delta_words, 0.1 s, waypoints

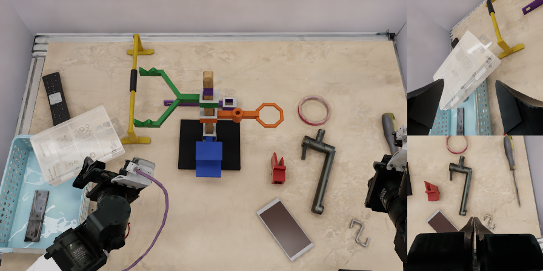R 326 725 213, 11 67 73, 99 0 -15, 0. L -229 791 271, -10 24 97, 76 65 -8, 78. Camera 983, -2 92 40, 100 2 0

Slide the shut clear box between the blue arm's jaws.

R right 0 ccw 1 L right 10 down 20 away 15 tipaway 4 cw 1 tipleft 16 close 1
